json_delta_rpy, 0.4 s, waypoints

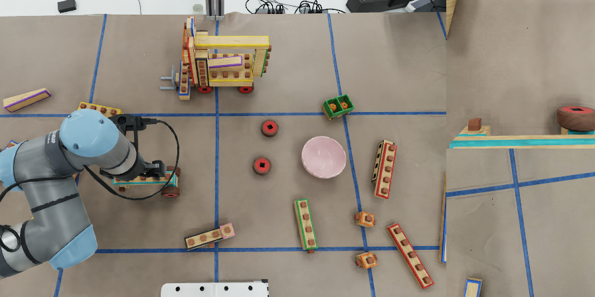R 434 -796 193, -8 -4 -100, -15 -99 6, 88. L 381 183 76, 2 -4 -100, 1 -100 4, 77. Camera 186 -21 805, 35 -1 -94, -2 -100 0

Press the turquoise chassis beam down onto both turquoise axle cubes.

{"left": {"position": {"x": -2.2, "y": -0.3, "z": -4.2}, "rotation": {"roll": -0.1, "pitch": 0.0, "yaw": -0.1}, "grip": 0.43}}
